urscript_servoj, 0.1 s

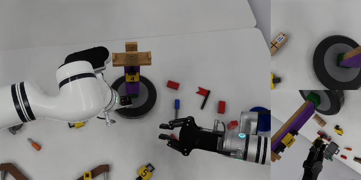R joints -9 97 -97 -82 -65 -68 -141, 284 -122 198, 39 87 -30, -78 13 -62, 20. L joints -74 -104 136 75 127 72 96, 390 -15 143, 30 -16 -94, 6 -98 19, 35. Camera 93 -28 799, 46 -5 -89, -11 -99 0
servoj([-0.1517, 1.7003, -1.6861, -1.4373, -1.1297, -1.1862, -2.4617]) # right
rq_move(177) # right
servoj([-1.2867, -1.8145, 2.3749, 1.3160, 2.2119, 1.2566, 1.6728]) # left
rq_move(115) # left

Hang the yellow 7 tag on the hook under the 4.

rq_move(181) # right
servoj([-1.3247, -1.8648, 2.4800, 1.3456, 2.3781, 1.1987, 1.8323]) # left
rq_move(158) # left
